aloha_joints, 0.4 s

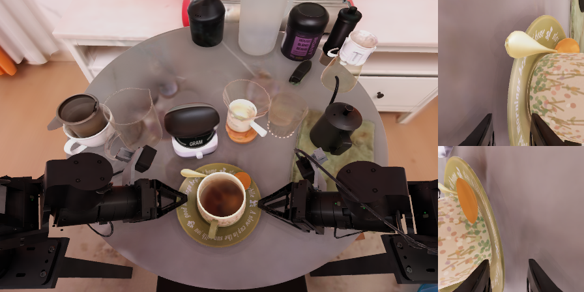R joints 74 89 14 39 0 87, 91 -82 27, 22 77 -60, -11 -59 -80, 29. L joints -68 91 10 47 5 -70, 107 98 23, 23 -79 -57, -12 -60 79, 29. Camera -32 19 460, 51 -1 -86, -1 -100 1
[-1.185, 1.594, 0.172, 0.817, 0.088, -1.225, 0.29, 1.292, 1.554, 0.243, 0.673, -0.002, 1.511, 0.30]

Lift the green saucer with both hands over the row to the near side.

[-1.154, 1.139, 0.238, 0.282, 0.134, -1.244, 0.30, 1.295, 1.151, 0.295, 0.212, 0.020, 1.514, 0.30]
